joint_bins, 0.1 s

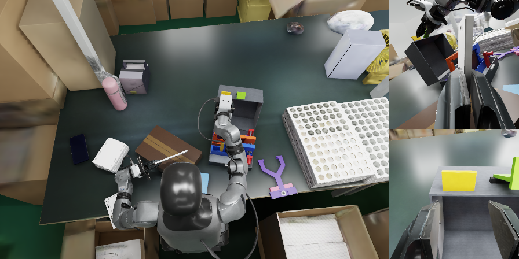R joints -64 -25 -1 6 52 59 -48, 468 -176 253, 92 -20 -34, -21 -98 1, 46. L joints -9 44 -9 18 -55 -44 -80, 231 130 166, 24 -94 25, -88 -32 -34, 6. Camera -131 -30 1120, 47 0 -88, -5 -100 -2

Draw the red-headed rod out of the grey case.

135 126 126 120 130 128 129 140 128 128 128 128 128 128 128 0
